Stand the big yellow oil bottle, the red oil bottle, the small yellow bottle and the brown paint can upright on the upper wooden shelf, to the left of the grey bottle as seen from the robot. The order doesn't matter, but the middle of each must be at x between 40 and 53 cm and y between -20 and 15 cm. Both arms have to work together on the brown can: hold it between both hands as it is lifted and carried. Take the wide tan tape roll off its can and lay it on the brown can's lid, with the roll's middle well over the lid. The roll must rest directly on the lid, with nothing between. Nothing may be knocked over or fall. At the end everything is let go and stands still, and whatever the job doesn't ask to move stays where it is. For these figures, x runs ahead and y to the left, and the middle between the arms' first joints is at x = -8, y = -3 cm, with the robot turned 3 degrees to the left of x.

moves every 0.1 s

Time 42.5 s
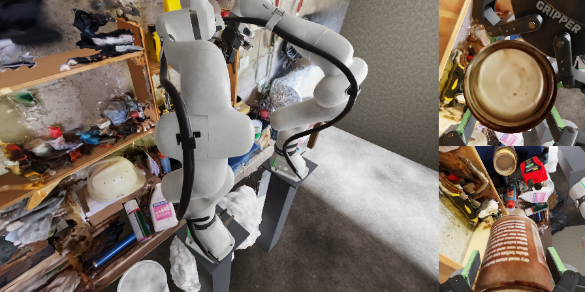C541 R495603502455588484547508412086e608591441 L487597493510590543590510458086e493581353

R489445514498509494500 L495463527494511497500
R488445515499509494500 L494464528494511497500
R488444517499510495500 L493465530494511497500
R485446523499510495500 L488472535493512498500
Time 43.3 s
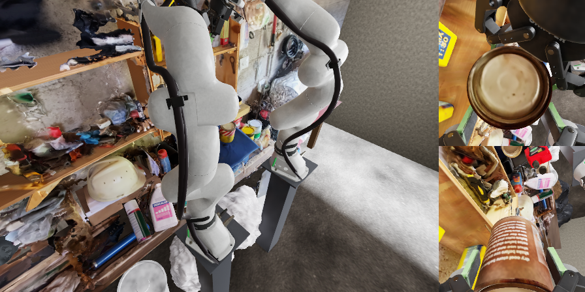C541 R482578507456589486541505409086e594581459 L475569499513590542587510451086e485576376

R472492555499507495500 L476524565493508497500
R473497554499506496500 L478529564493508497500
R474498552499506497500 L478532562493508496500
R476500548499507497500 L481534558493508496500
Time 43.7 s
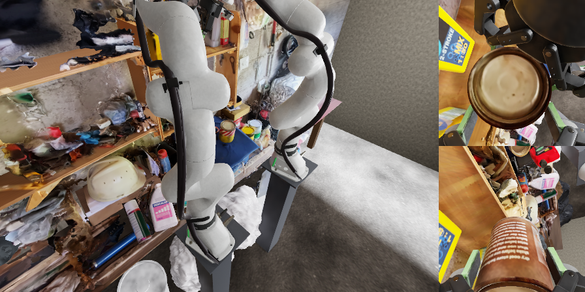C541 R473579518459589483541502409086e587577472 L466569511513591539587509451086e480577390

R479501545499507497500 L484535554493508495500
R483503541499507496500 L488538550493508494500
R486505538498507496500 L491540547493508492500
R492502531499507496500 L497537540494508493500
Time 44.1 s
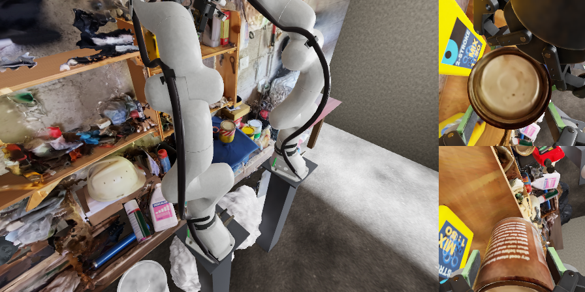C541 R467582525461590481541498409086e582577482 L459572518514592536587506450086e476579401

R496504526500507497500 L500539534495507493500
R499505523500507497500 L503540530495507493500
R502503519501507497500 L506538526495507494500
R504504519502507497500 L507540524495508494500
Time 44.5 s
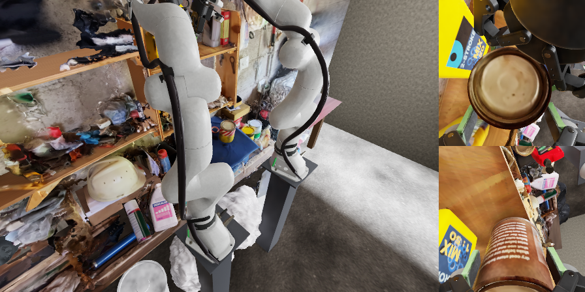C541 R465584527462590479542496409086e581577485 L457575520515592535587504451086e475580405

R505506518502507497500 L507542522495508494500
R505506518502508497500 L507541522495508494500
R506505519502508497500 L506541521495507494500
R507506520502508497500 L505541520495507495500
R509505522503508496500 L503541518495507495500
R511505524503508496500 L500540517494507496500
R513505525504508496500 L499540516494506496500
R515505527504509495500 L497540514494506496500
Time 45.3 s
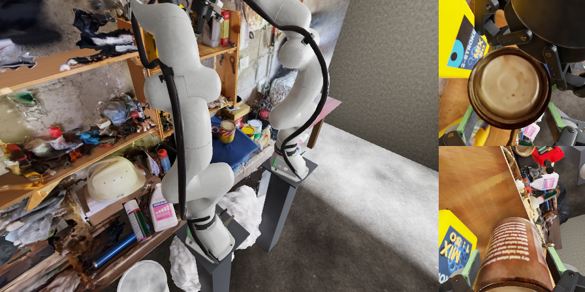C541 R465585527462590479542496409086e580577486 L457575520515592535587504451086e475580405

R515505527504509495500 L498540515494506496500
R515505527504509495500 L500540515494507496500
R515505527504509495500 L502540515494507496500
R515505526504509495500 L503539516494507496500
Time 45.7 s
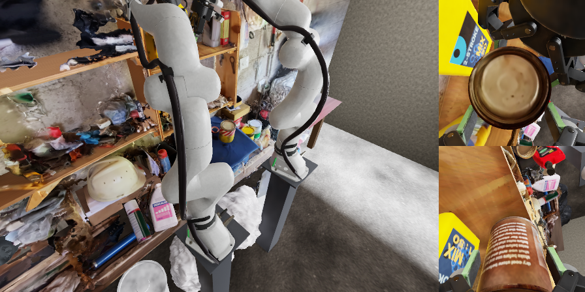C541 R466585529463591481539497408086e580577486 L456575520515593535587504451086e475580405

R513503522503507496500 L503539516494507496500
R510502516502505498500 L503538516494507496500
R506500508501503499500 L504535514495506496500
R504500503 L504529512496505496500
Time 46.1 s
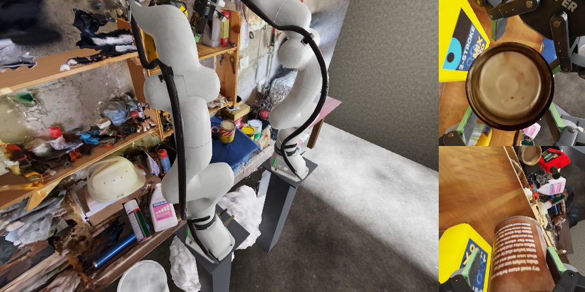C541 R468586534464592485534497406086e581577486 L456580522517593532585502448086e474581406

R502500499 L503523509496504497500
R500500500 L500500500500500500500
L500500500
hold
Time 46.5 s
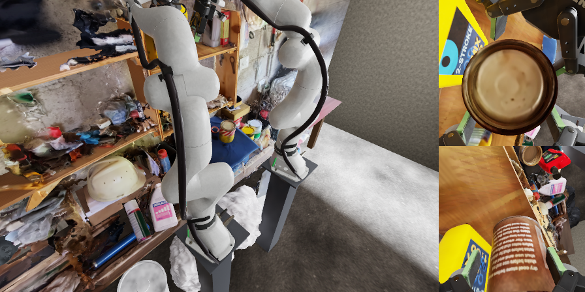C541 R468586535465592485534498406086e581577486 L456581523518593531585501447086e474581407

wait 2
R501500500 L499498497
R503500501 L498499496
R507495502 L496494492
R510490504 L495490489
R515478503501500501500 L495482484500500501500
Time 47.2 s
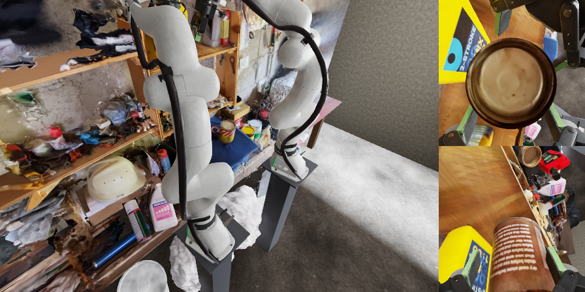C541 R470585535465592485533498406086e581577486 L455579522518593532585502448086e474581406

R518469501502499503500 L496474480501500501500
R524462490508499505500 L502465474503500504500
R529458480513498508500 L507460470506500506500
R533488465518493505500 L511470460506496506500
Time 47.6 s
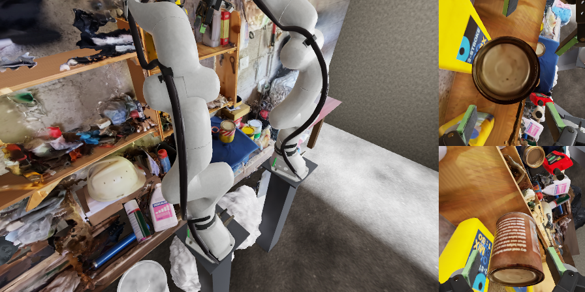C541 R477574534461592493533506406086e584577481 L455569517515591538585508448086e475580403

R536520453521489500500 L512484451504491506500
R529556450522484497500 L513506444502486504492
R521578453522480496500 L514524439500482501492
R514590459522476496500 L513544436499480498475
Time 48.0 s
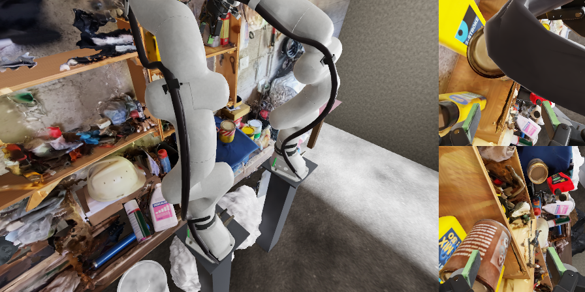C541 R484584519465594507548524415086e593581459 L458565504508589544590512459078e482577385

R511593464522473496500 L510557434499478497482
R507592467522470496500 L507567433499476496483
R505590467522469496500 L505572433499474496500
R504588467522468496500 L504573434500474496500
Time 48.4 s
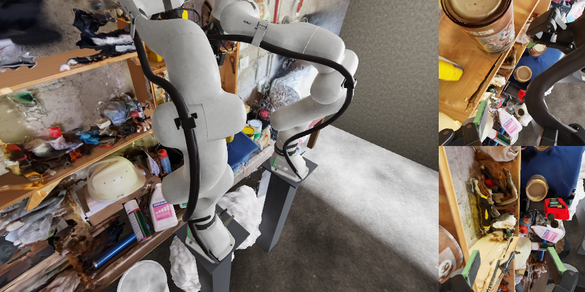C541 R484609506468593515571535438086e604589443 L461579488504589545598506479060e491579360

R503585467522467496500 L504572436501474496500
R503583467523467495500 L503564442502477497500
R503582467522466495500 L503556449502479497500
R502580467522466495500 L502543460502483498500
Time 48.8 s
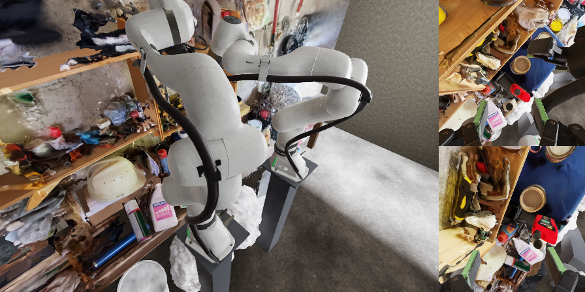C541 R483634495468592524588538472086e615596437 L462596472499589546600501500060e502588341

R502579468522466494500 L502533469502486499500
R501577467522466494500 L501520481501491499500
R500576467521466494500 L501511490501494500500
R500575467521466493500 L500505496500496500500
